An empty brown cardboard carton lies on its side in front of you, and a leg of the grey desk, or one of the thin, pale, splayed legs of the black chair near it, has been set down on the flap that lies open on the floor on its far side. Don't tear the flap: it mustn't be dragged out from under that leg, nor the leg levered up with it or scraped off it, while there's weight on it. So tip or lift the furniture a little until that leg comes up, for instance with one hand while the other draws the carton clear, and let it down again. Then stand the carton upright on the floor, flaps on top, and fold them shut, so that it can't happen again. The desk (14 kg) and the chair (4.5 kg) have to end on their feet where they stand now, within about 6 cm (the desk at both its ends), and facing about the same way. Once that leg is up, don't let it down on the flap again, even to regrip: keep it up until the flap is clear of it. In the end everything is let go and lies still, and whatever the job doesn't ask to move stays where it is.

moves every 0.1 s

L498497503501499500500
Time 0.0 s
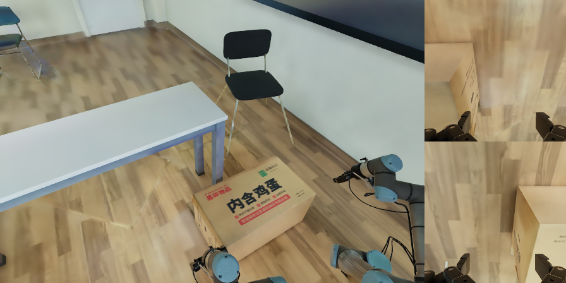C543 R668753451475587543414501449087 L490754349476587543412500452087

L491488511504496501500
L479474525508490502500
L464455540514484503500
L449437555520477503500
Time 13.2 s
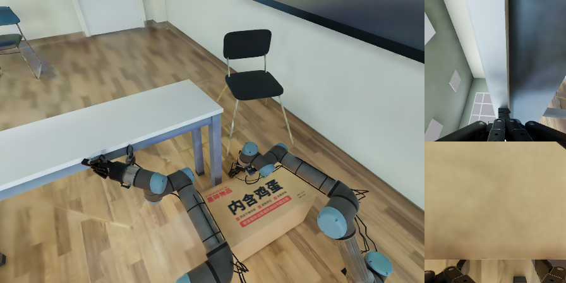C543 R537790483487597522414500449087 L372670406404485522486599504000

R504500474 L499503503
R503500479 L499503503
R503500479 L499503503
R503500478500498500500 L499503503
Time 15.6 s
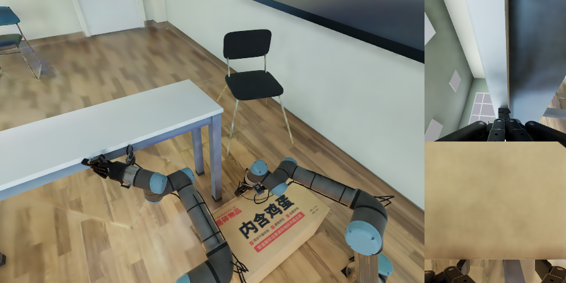C543 R543790451485597521419500442087 L372670406404485523486599504000

R505500474500497500500 L499503502
R504500478 L499503502
R501497486 L499503502
R499493493 L499503502
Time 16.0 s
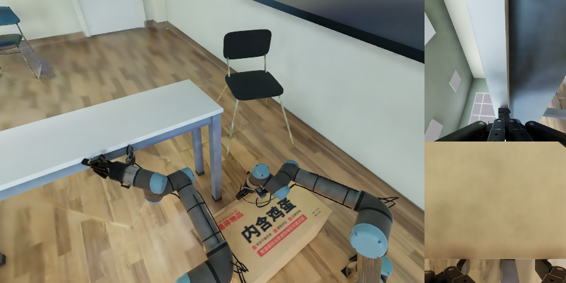C543 R544789446485597521420500441087 L372670406404485523486599504000

R498488498 L499503502
R497485500 L499503502
R497483501 L499503502
R497484502 L499503502
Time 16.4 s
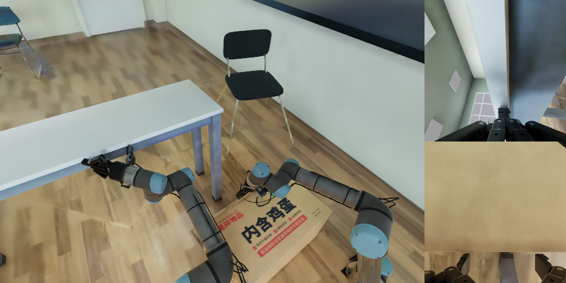C543 R543786446485597521420500440087 L372670406404485523486599504000

R498485502 L499503502
R498487502 L499503502
R498489502 L499503502
R498490501 L499503502
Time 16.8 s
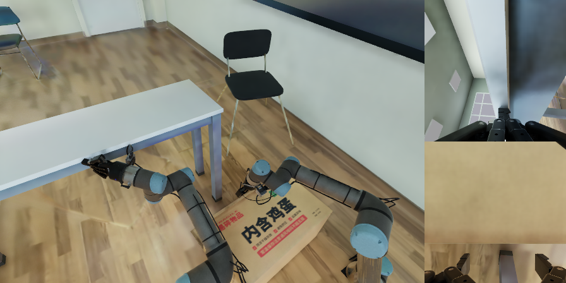C543 R543783446484596521420500440087 L372670406404485523486599504000

R498491502 L499503502
R498492501 L499503502
R498493501 L499503502
R499494501 L499503502
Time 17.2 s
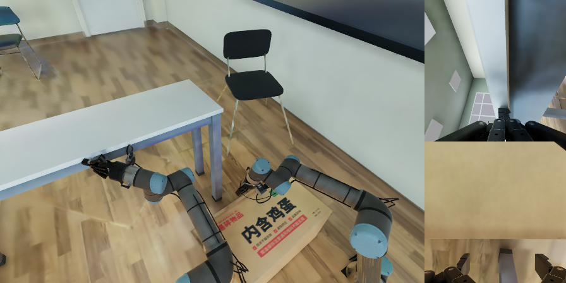C543 R543780446484596521420500440087 L372670406404485523486599504000

R499494501 L499503502
R499495501 L499503502
R499496501 L499503502
R499496502 L499503502
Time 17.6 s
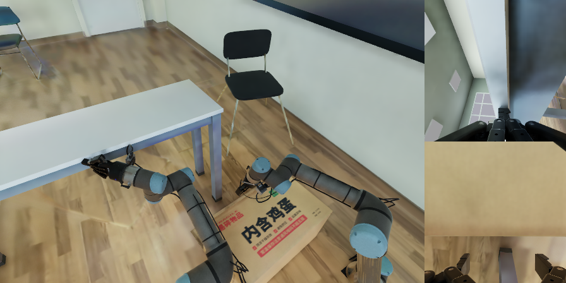C543 R543779446484596521420500440087 L372670406404485523486599504000

R499497502 L499503502
R499497501 L499503502
R499497501 L499503502
R499497501 L499503502
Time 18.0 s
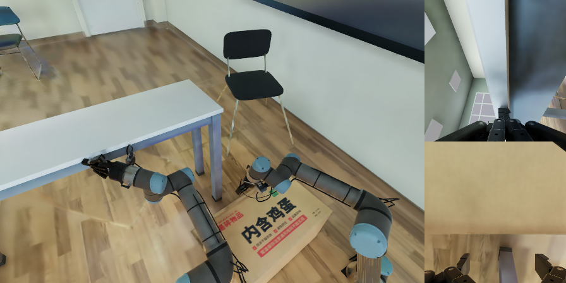C543 R542778447484596521420500440087 L372670406404485523486599504000

R499497501 L499503502
R499497501 L499503502
R499497501 L499503502
R499497501 L499503502
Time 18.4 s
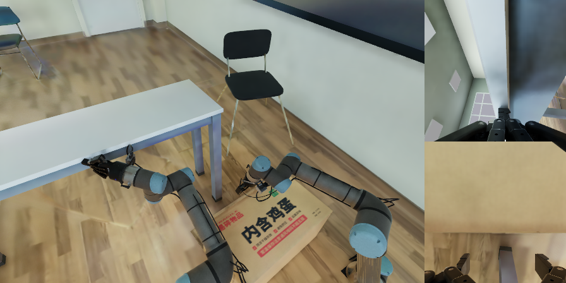C543 R542777447484596521420500440087 L372670406404485523486599504000

R499497501 L499503502
R499498501 L499503502
L499503502
L499503502
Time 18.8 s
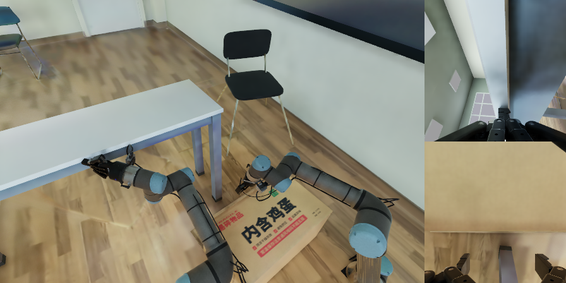C543 R542776447484596521420500440087 L372670406404485523486599504000

L499503502
L499503502
L499503502
L499503502
L499503502
L499503502
L499503502
L499503502
L499503502
L499503502
R505500503499500501460 L499503502
R510500506498500502460 L500504502
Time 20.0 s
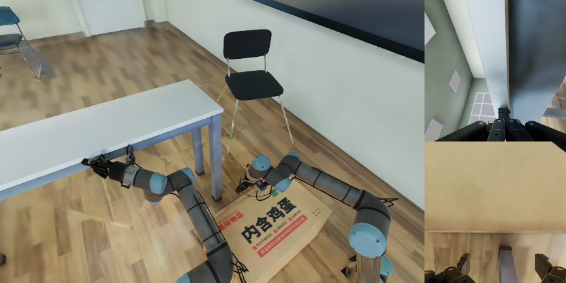C543 R542776447484597521420500440087 L372670406404485523486599504000

R515500509497500503460 L500504501
R518498511496500504490 L500504501499499499500
R519498512496500504460 L500504501
R520498513496500504460 L500504501
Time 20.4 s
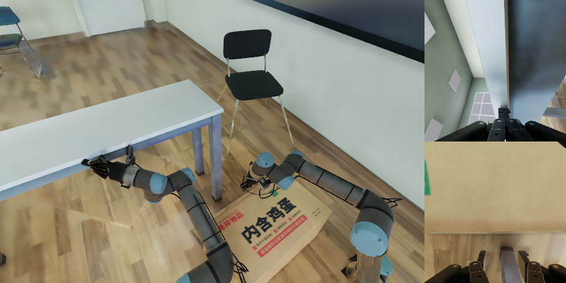C543 R546776450482597518420496440047 L372670406404486522486599504000

R521498513496500504460 L501503501499498499500
R519498512497500504460 L501503501
R519498511497500504460 L501503501
R519498511497499504473 L501504501
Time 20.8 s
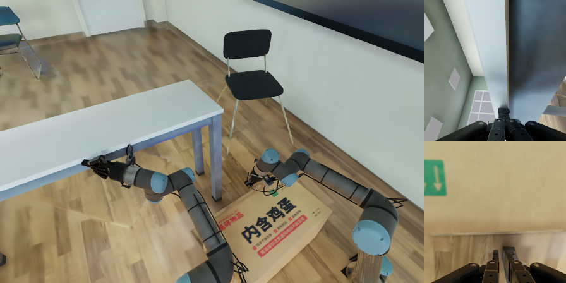C543 R551776453479597515420492440010 L372671405403486521486599503000

R520498512496499504487 L501504501
R521498512496499504493 L501504501
R521498513496500504500 L501504501
R521498513496500504500 L501504501
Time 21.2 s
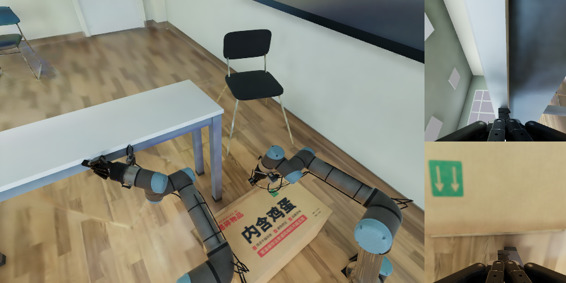C543 R555776456476596512421488440000 L372671405403486520486599503000

R521498512496500504500 L502504500
R519498511497500504500 L501504500
R519498511497500504500 L502504500
R520498511496500504500 L502504500
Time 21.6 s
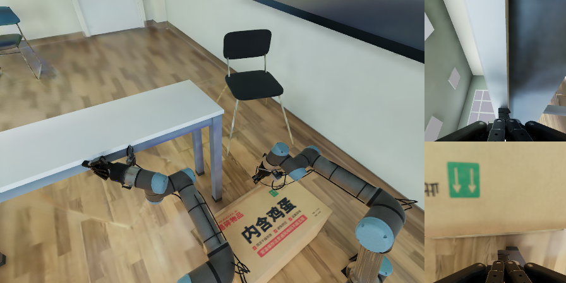C543 R560776459473596508421483441000 L373671404403486520486599503000

R520498512496499504500 L502504500
R521498512496499504500 L502504500
R521498512496499504500 L502504500
R521498512496500504500 L502504500
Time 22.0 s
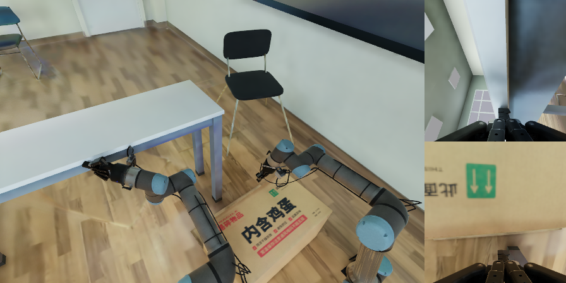C543 R564775462470595506422479441000 L373671404403486520486599503000

R521498512496500504500 L502504499
R519499511497500504500 L502504500
R519499511497500504500 L502504499
R520499511497500504500 L502504499
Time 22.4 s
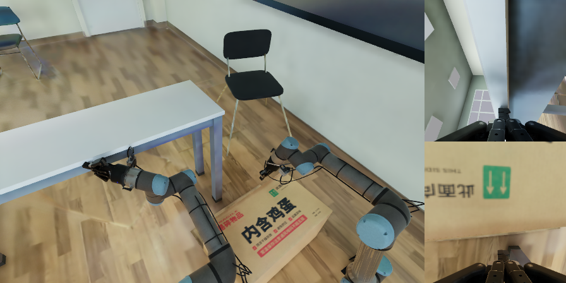C543 R569775465467594503423474441000 L373672403403486520486599503000

R520498512496500504500 L502504499
R521498512496499504500 L502504499
R521498512496499504500 L502504499
R521498512496499504500 L503504499
